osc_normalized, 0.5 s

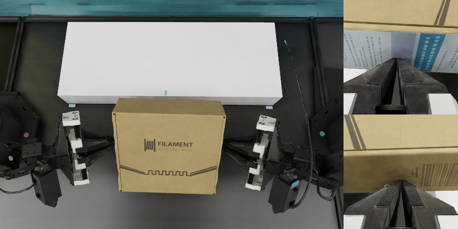R -36 -110 116, 28 92 -29, 75 -3 66, 0. L -35 128 118, 24 -93 -29, -76 0 -65, 0. Camera -128 -9 671, 27 2 -96, 2 -100 -2

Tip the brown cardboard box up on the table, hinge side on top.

[0.079, -0.027, 0.063, 0.047, -0.551, 0.083, 0.98, 0.083, -0.005, 0.056, -0.055, -0.561, -0.059, 1.00]
